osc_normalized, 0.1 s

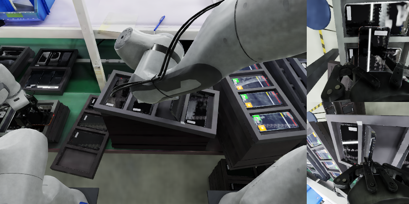R 375 -85 400, 15 -49 -86, 22 86 -45, 10. L 410 605 163, -1 -1 -100, 100 0 -1, 88. Camera -123 -5 991, 62 1 -79, 2 -100 0

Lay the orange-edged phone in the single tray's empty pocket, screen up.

[0.000, 0.000, 0.000, 0.000, 0.000, 0.000, 1.00, 0.003, -0.002, 0.000, 0.000, 0.000, 0.000, -1.00]
